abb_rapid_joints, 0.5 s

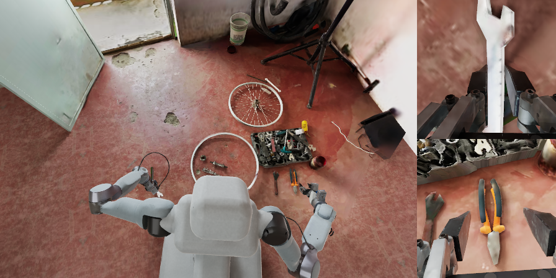R joints -96 58 66 77 18 -17 -40, 292 -618 153, 68 0 -73, 0 -100 0, 58. L joints 38 -24 50 -74 37 -26 33, 210 437 13, -14 -13 -98, -70 72 0, 17. Camera -21 31 1557, 40 2 -92, 6 -100 0
T_ROB_R: MoveAbsJ [-95.7,57.6,66.0,76.8,18.0,-16.5,-40.0], vmax, fine, tool0;
T_ROB_R: g_MoveTo 58.1;
T_ROB_L: MoveAbsJ [38.0,-23.8,50.2,-74.5,37.1,-25.7,32.8], vmax, fine, tool0;
T_ROB_L: g_MoveTo 17.3;

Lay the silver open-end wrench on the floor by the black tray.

T_ROB_L: MoveAbsJ [35.8,-13.8,47.6,-89.9,27.7,-20.4,41.7], vmax, fine, tool0;
T_ROB_L: g_MoveTo 0.0;
